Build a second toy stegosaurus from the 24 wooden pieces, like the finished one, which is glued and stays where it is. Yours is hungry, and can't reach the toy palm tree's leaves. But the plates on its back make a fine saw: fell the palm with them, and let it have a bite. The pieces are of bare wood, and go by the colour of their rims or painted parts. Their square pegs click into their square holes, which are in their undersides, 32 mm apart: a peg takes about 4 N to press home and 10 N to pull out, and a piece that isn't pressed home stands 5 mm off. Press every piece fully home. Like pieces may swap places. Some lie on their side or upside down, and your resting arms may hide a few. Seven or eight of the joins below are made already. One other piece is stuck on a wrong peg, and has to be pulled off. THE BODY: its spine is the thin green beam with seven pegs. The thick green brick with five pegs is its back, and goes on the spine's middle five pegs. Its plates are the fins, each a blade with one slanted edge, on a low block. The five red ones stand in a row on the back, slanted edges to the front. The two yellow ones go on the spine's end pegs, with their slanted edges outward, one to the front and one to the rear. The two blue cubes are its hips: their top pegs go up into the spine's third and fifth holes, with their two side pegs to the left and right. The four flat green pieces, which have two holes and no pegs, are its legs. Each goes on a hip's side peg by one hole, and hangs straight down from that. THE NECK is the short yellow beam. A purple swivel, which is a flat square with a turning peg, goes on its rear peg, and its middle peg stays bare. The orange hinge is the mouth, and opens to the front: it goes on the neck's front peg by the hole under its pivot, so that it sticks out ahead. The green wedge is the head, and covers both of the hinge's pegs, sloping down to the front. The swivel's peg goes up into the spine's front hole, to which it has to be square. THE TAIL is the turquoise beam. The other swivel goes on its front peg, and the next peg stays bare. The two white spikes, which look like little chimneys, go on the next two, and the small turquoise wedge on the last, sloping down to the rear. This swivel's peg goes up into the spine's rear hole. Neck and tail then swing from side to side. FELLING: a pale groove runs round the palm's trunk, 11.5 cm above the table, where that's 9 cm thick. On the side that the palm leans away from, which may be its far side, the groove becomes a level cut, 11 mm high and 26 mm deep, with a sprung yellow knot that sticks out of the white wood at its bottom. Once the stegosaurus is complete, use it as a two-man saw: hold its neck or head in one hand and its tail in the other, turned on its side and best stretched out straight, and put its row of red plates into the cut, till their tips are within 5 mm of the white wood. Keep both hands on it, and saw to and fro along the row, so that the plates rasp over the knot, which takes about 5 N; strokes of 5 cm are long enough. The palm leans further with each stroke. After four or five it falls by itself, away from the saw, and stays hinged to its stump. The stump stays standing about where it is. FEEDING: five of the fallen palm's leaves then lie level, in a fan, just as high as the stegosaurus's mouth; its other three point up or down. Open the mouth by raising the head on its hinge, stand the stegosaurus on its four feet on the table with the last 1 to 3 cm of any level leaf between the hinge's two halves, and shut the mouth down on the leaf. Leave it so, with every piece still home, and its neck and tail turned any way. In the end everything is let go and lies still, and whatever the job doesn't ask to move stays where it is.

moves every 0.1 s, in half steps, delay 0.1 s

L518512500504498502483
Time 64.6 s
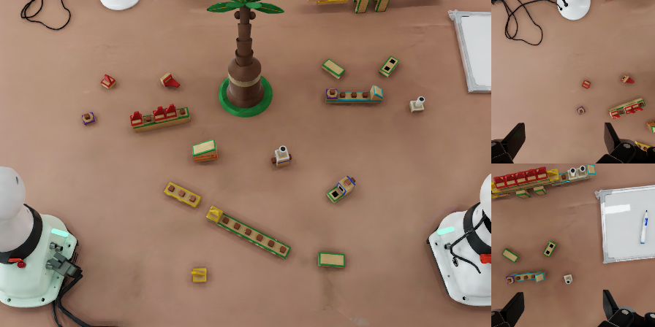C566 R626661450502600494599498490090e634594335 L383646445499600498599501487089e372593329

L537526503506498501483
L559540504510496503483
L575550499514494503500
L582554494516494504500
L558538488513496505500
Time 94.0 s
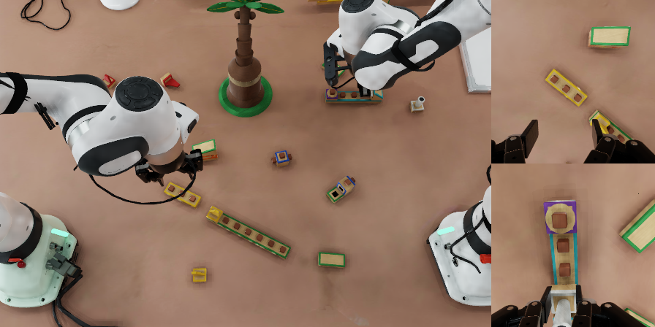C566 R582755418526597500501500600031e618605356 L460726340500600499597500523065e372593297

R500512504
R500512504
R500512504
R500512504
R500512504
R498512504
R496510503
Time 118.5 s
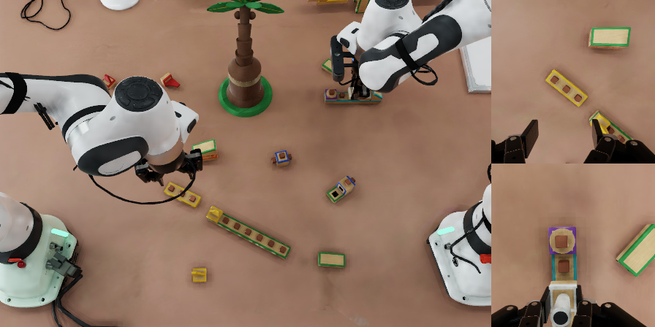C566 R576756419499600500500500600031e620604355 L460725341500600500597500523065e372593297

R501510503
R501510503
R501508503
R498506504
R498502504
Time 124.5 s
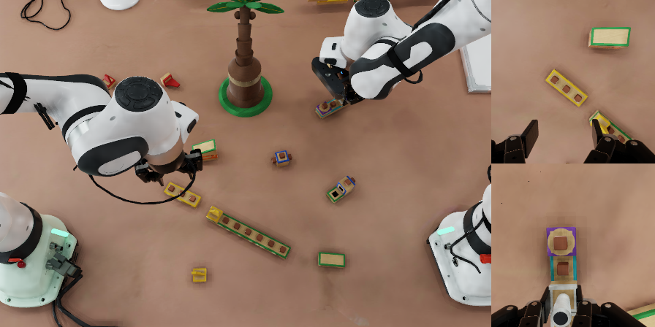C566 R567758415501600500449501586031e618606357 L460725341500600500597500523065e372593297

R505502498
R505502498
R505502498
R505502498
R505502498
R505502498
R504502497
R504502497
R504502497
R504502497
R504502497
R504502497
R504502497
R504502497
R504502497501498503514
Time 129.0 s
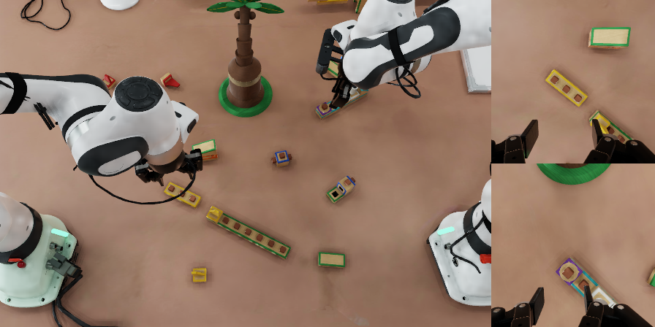C566 R558744405481598495527511596050e621598343 L460725341500600500597500523065e372593297

R467492476486558509500
R466492475486556509500
R466492475485556508500
R466492475485556508500
R466492475485556508500
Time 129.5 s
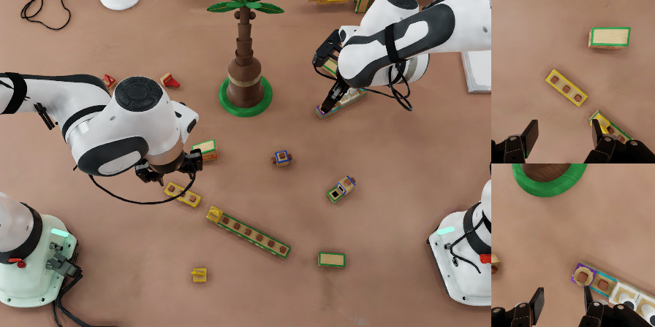C566 R553744401474596493556521580050e620598342 L460725341500600500597500523065e372593297

R467492473482556509500
R467492473482556509500
R467492473480554508500
R468492474480554508500
R467492473478554507500
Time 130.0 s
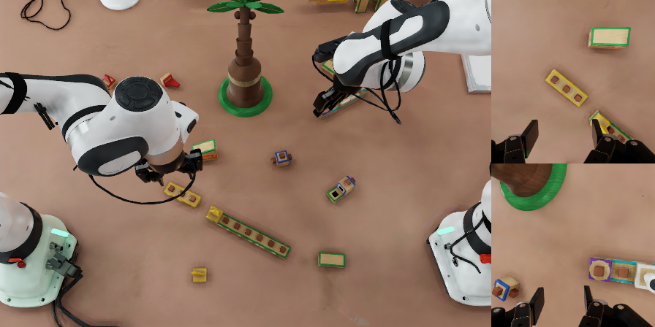C566 R549744396466594491577533554050e619598341 L460725341500600500597500523065e372593297

R467492473478554507500
R467492473478554507500
R467492473477554506500
R468494472477552506500
R468494472475552505500
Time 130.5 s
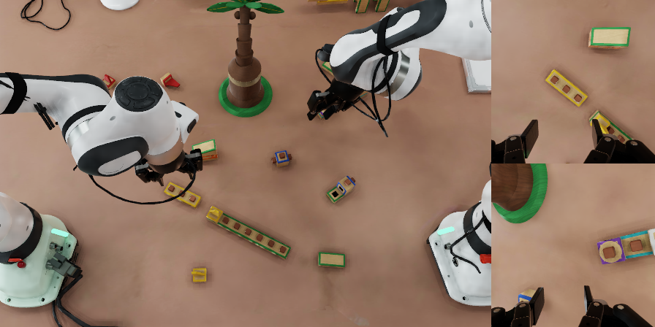C566 R545744392459591490588542522050e619598341 L460725341500600500597500523065e372593297

R468494472475552505500
R468496472472552506500
R466496471472552506500
R466498471470550505500
R466498471470550505500
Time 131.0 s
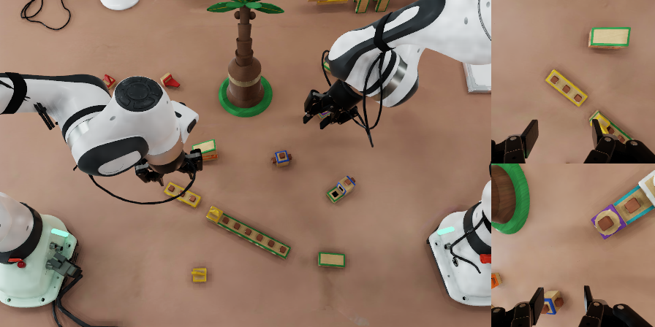C566 R542744387453588489588546488050e618598340 L460725341500600500597500523065e372593297

R464500470468550506500
R464502470467548507500
R464502470465548506500
R463504467462548507500
R460506465462548507500
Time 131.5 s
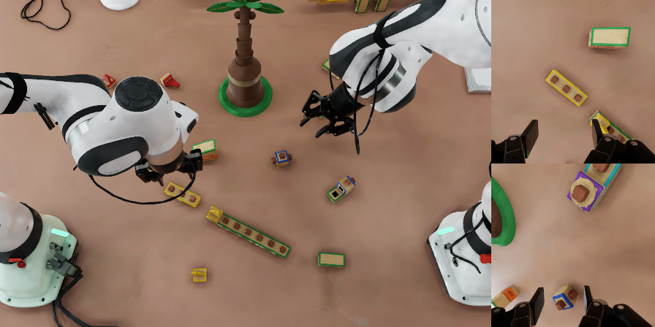C566 R539744383447584489578543455050e618598340 L460725341500600500597500523065e372593297

R460508465460546506500
R458512464460544506500
R458514464458544507500
R458516464458544507500
R460518465457544509500
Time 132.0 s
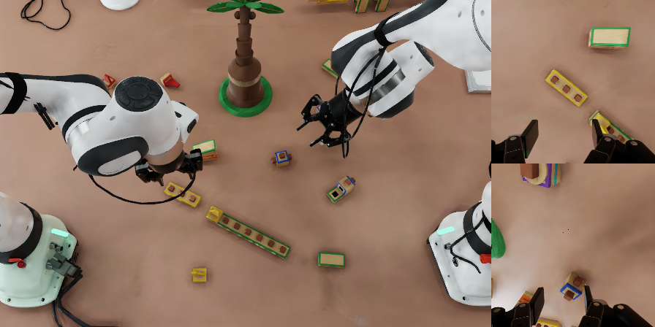C566 R537745378441580488561533428050e617598340 L460725341500600500597500523065e372593297

R460520468455544508500
R462522469458542507500
R466518475465532506500
R467518480469528506500
R466518482469526506500
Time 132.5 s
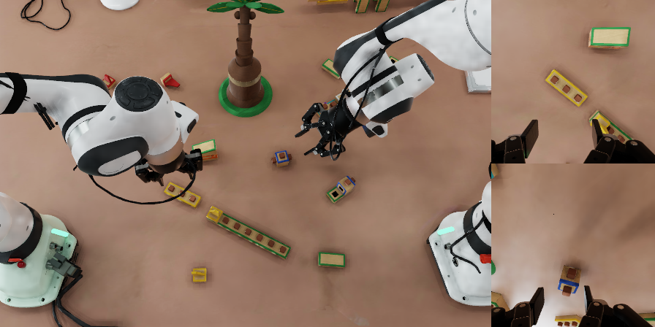C566 R534747373436576486541518410050e616599344 L460725341500600500597500523065e372593297

R467518485468528506500
R469516490472522506500
R469516495475522505500
R470516500476522508500
R471512503480518508500
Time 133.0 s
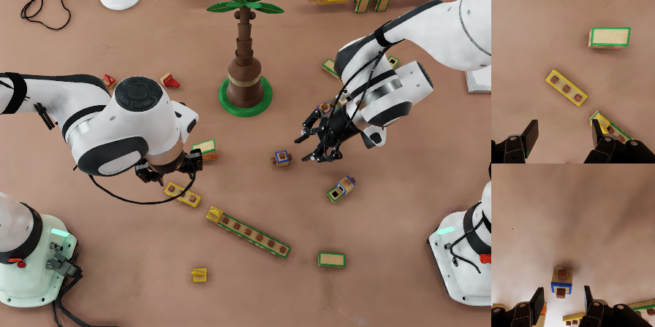C566 R534750370434574485529507405050e616601346 L460725341500600500597500523065e372593297

R472510506485512508500
R473508508488510505500
R470506509490508506500
R470504509491508504500
R471504507491506504500
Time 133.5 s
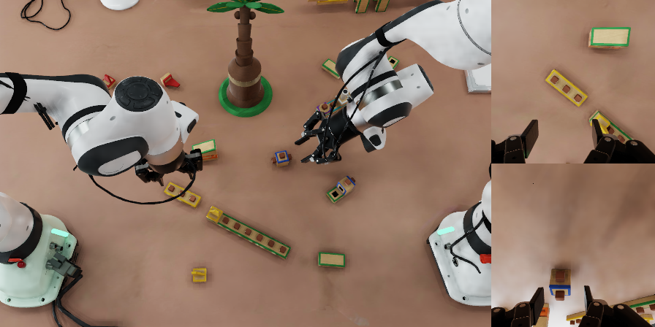C566 R533750370433573484525503403050e616602348 L460725341500600500597500523065e372593297

R476506508493506505500
R483508502494504503500
R491508500
R495504497
R497500496
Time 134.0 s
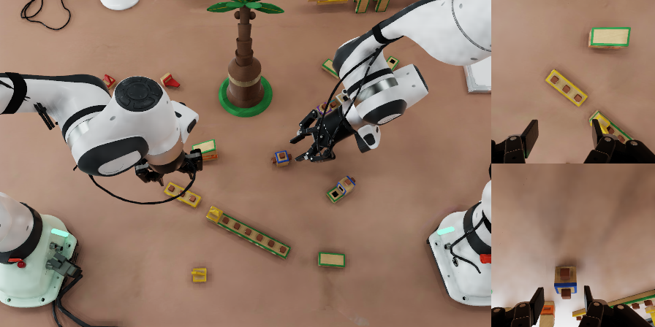C566 R530752371431570484522499402050e615603351 L460725341500600500597500523065e372593297

R499496497
R503494499
R504494500
R505494503
R505494503
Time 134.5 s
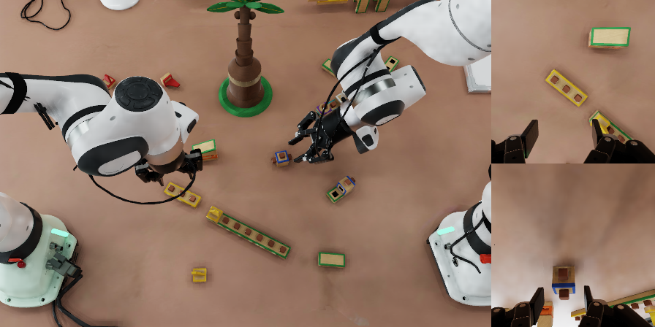C566 R529752370431570483522499403050e615604352 L460725341500600500597500523065e372593297

R505494503
R506494501
R506494501
R504494500
R505496498
R506498497
R506500494
R505502496
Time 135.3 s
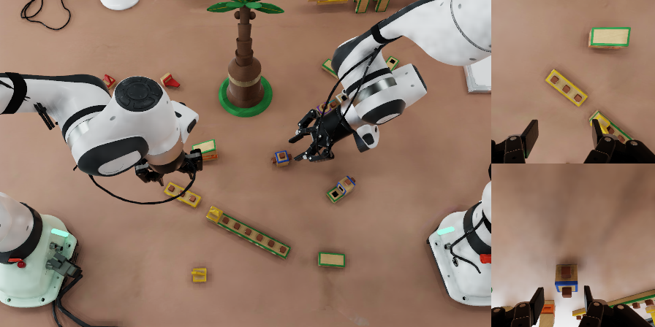C566 R529751371431570484522500403050e615603351 L460725341500600500597500523065e372593297

R502502496
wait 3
R489508499500498500500
R480516499
R470526498
R464534499
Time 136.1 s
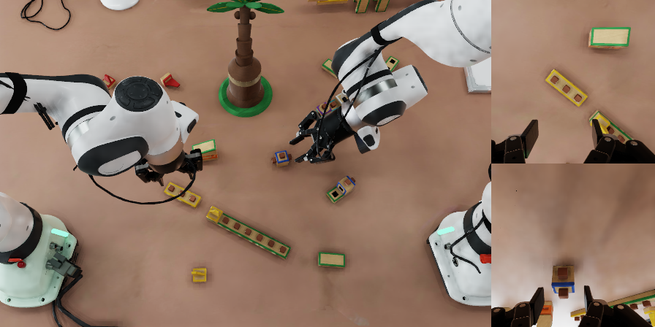C566 R529751370431571484523500403050e614604351 L460725341500600500597500523065e372593297

R462542500
R464548504
R468550506
R475544509
R477542508
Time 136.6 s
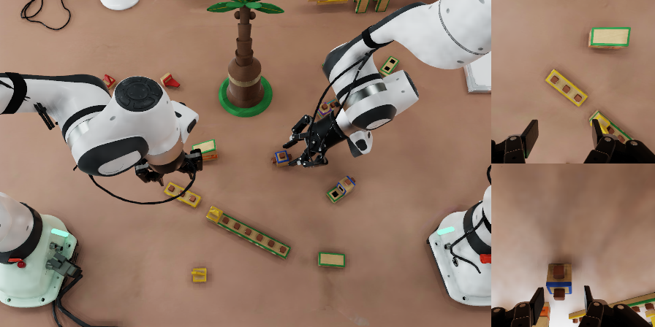C566 R525753368431571484523501403050e612605353 L460725341500600500597500523065e372593297

R477540508
R476540508
R478536507
R480534508
R483534507
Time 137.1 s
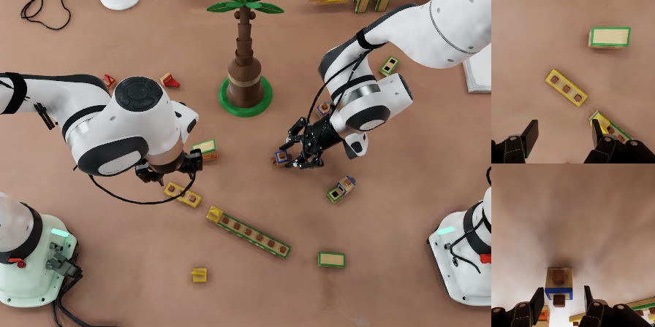C566 R523756368431571484523500403050e610608356 L460725341500600500597500523065e372593297

R485532508
R486530509
R489528508
R489528508
R491528509
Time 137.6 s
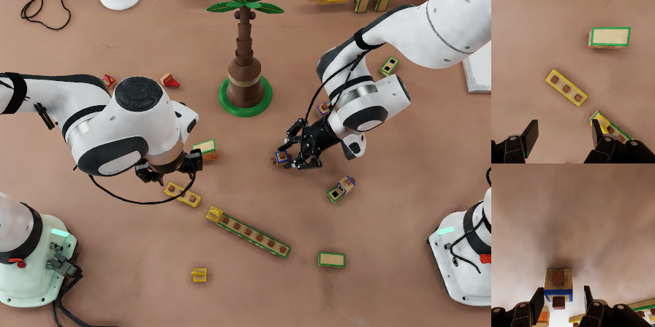C566 R522756368431571484523500403050e609609357 L460725341500600500597500523065e372593297

R491528509
R492526507
R495524502
R496516498
R497508496
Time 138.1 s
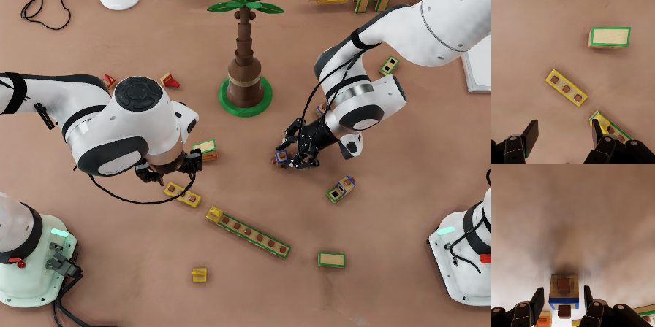C566 R521759369431571484523500403050e608611360 L460725341500600500597500523065e372593297

hold
R501492498
R503490499
R503490499
R503490499
R503490499
R503490499
R503490499
R503492499
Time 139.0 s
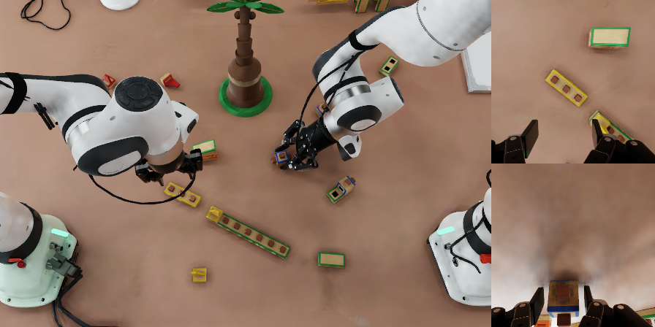C566 R521761369431570483523499403050e608613362 L460725341500600500597500523065e372593297

R504492497
R505496496
R506498494
R506500494
R503500495
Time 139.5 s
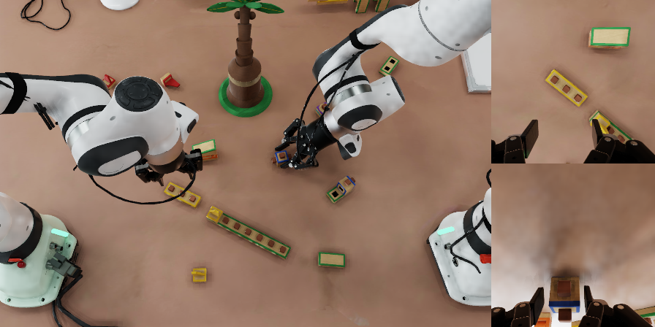C566 R521760369431571484524500403050e608612361 L460725341500600500597500523065e372593297

hold
hold
hold
R497498501500500500460
R499500502500500500460
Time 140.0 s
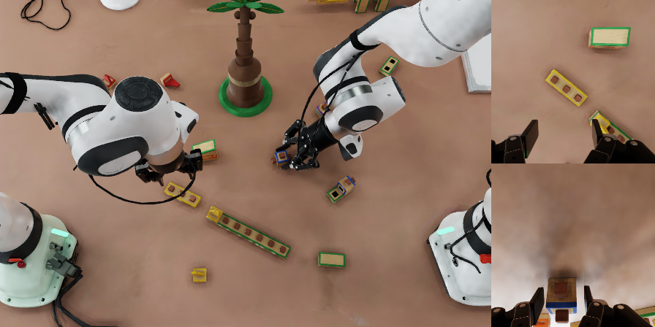C566 R521760369431571483523500403050e608612360 L460725341500600500597500523065e372593297

R499500502500500500460
R499500502500500500467
R499500502500500500468
R499500502500500500468
hold
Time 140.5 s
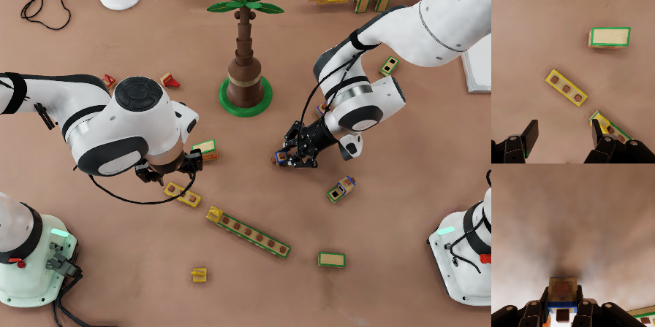C566 R521760369431571483523499403032e608611360 L460725341500600500597500523065e372593297

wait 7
R500488500
R500476500
R503444506507498495490
R509416509514494487490
R529404531524492476490
R546398554532490469490
R562414567535490469490
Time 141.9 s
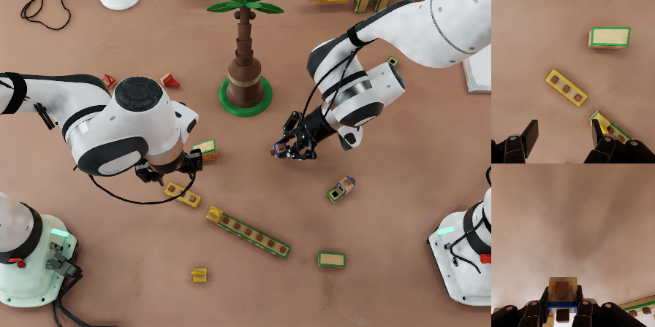C566 R521748374438578488526505404032e611604350 L460725341500600500597500523065e372593297

R570434573535490469490
R568460561527490474490
R570478560524490472490
R573488563522490471490
R569492561521490473490
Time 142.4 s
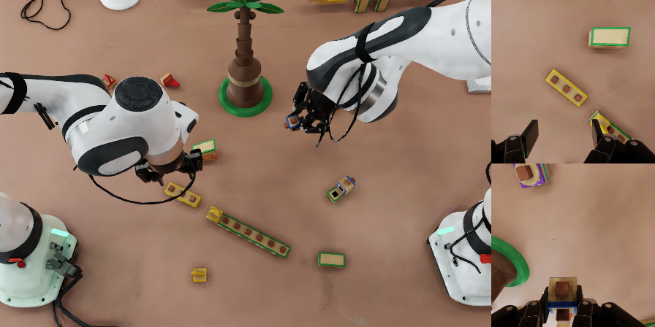C566 R531737387454589501534518408032e615597335 L460725341500600500597500523065e372593297

R569492561521490473490
R572492561522488471490
R569492554521490473490
R573494554519490472490
R578496554520488470490
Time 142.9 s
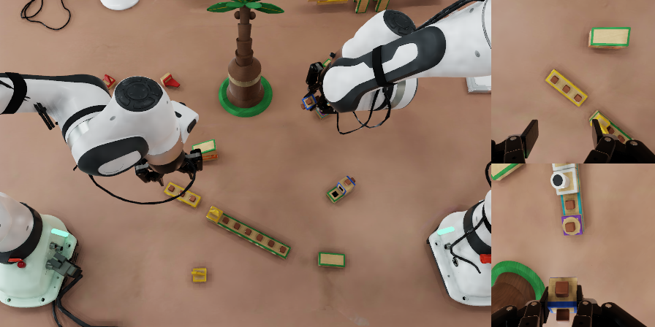C566 R541735399469594511542524412032e618596333 L460725341500600500597500523065e372593297

R575498551518490474490
R579500551518490471490
R584502551517488468490
R580504545516488470490
R584506547514488469490
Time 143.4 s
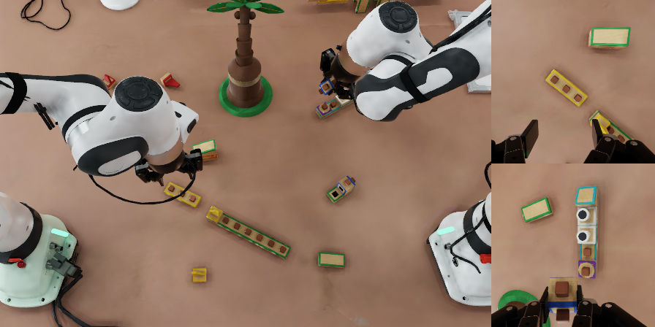C566 R554733410484596523552528419032e621595333 L460725341500600500597500523065e372593297

R587506550515488467490
R583506548513490466490
R587506553514490465490
R591508555515490463490
R586510552514490465490
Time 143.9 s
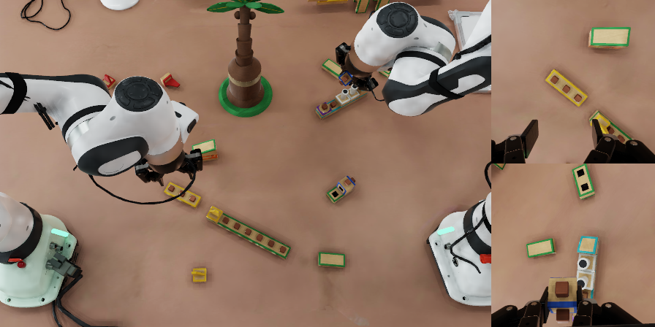C566 R567734417500595533561526425032e624595333 L460725341500600500597500523065e372593297

R590514552514490465490
R595518552513490462490
R589520549512490464490
R592528549511490463490
R595536548511490463490
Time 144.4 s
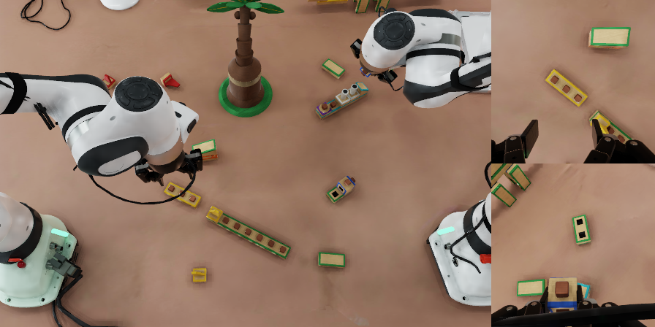C566 R583734425517588544570520431032e625595334 L460725341500600500597500523065e372593297

R588542544508490463490
R589554542506490463490
R583562539506490463490
R576566536505492464490
R557560530502494471490
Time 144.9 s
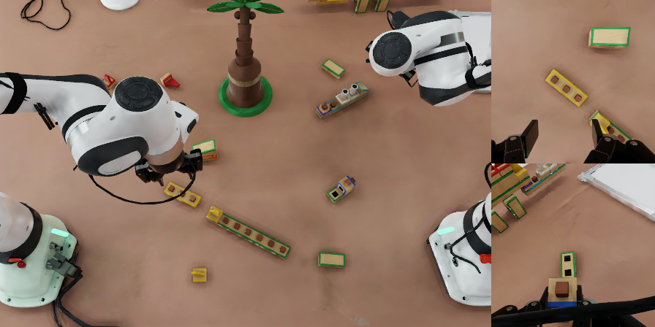C566 R599737430533578554577511437032e624596338 L460725341500600500597500523065e372593297

R540564523499494477490
R529562522500494479490
R524562519499496481490
R521560516498496483490
R515556515497496485490
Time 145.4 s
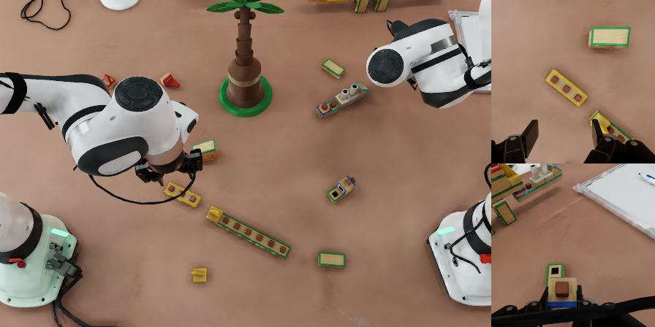C566 R604742432539573556578506438032e622598344 L460725341500600500597500523065e372593297

R513552514499496486490
R513546514498496487490
R512548511497496489490
R511548510497496489490
R511546510496496491490
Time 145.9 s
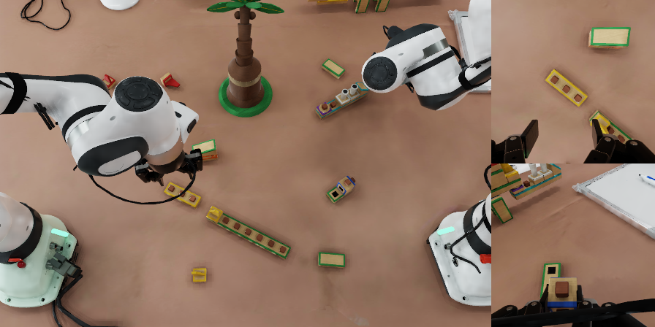C566 R605746432541572556579503438032e620601348 L460725341500600500597500523065e372593297

R511542510496496491490
R509538509497496492490
R511534510497496492490
R511532508497498492490
R511530508496498491490
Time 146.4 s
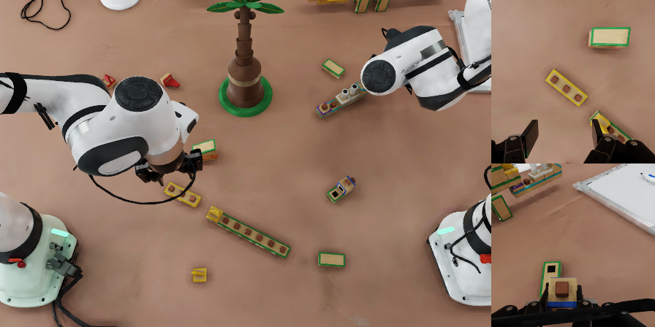C566 R605748433541571557579504438032e619602350 L460725341500600500597500523065e372593297

R510530507496498491490
R508530506495496493490
R506526506496496495490
R505516503
R502504501
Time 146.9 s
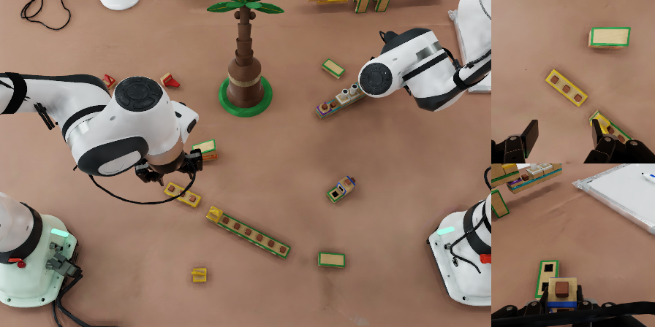C566 R606751434543571556579500439032e618603353 L460725341500600500597500523065e372593297

R500496500
R498492499
R499492497
R500492496
R500492496
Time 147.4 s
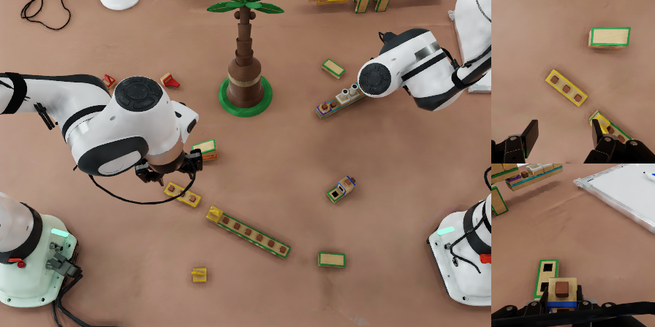C566 R606752434543571556580500440032e617604354 L460725341500600500597500523065e372593297

R500492496
R500492496
R500492496
R500492496
R500494496
R501496494
R502498492
R503500495
R502500496
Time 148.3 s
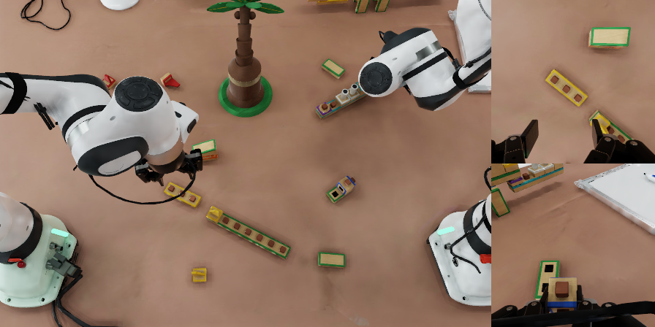C566 R606751434543571557580500440032e618604353 L460725341500600500597500523065e372593297

hold
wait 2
R497496519
R491492534
R489490546
R492494541
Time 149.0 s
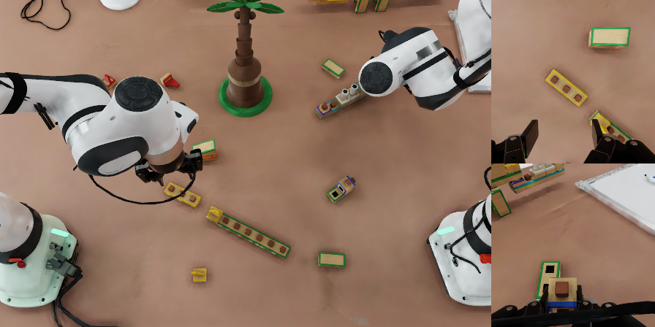C566 R605750435542570557580500441032e618603353 L460725341500600500597500523065e372593297

R494500537
R497508532
R497512532496504500490
R495516531496504500490
R498524526496504500490
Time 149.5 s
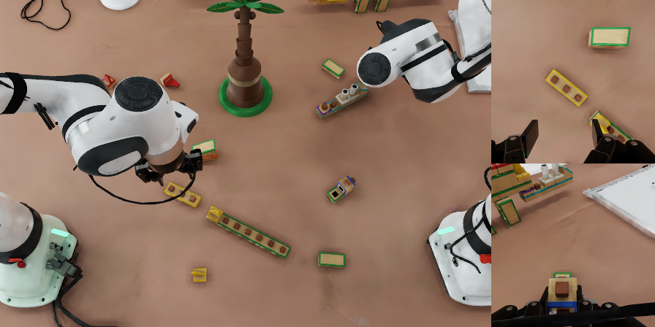C566 R604747440542569559581501441032e618603353 L460725341500600500597500523065e372593297

R499532520496506500490
R500538513496506500490
R501542512495506502490
R501542512496506500490
R500540513496506500490
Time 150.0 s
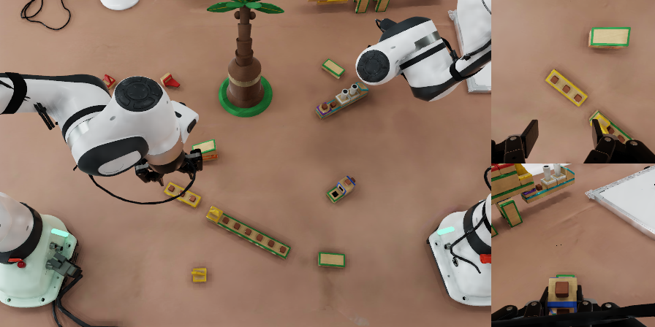C566 R604748441542570558581500442032e618604354 L460725341500600500597500523065e372593297

R500536513496506500490
R500532513497506501490
R500530513497506501490
R500530513497506501490
R500528513497506501490
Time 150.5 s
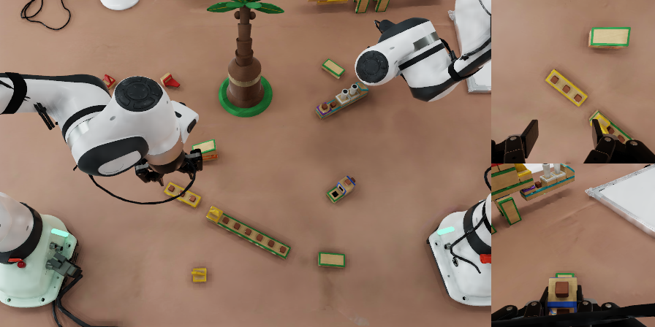C566 R604749442542570558581500441032e617605355 L460725341500600500597500523065e372593297

R501528512497506501490
R501524507
R501516503
R500504500
R499496497
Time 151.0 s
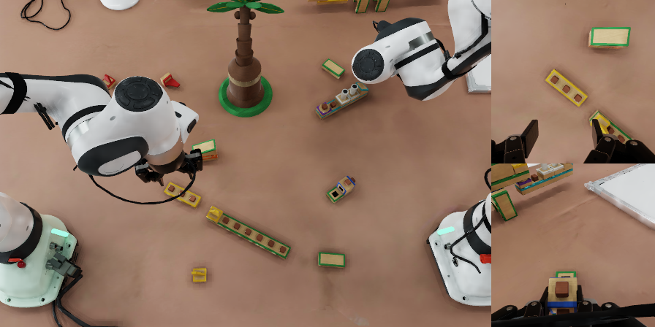C566 R604753443543571556580499440032e616607358 L460725341500600500597500523065e372593297

R499490497
R499490497
R499490497
R500490496
R500490496
R500490496
R502490496
R504490497
R505492496
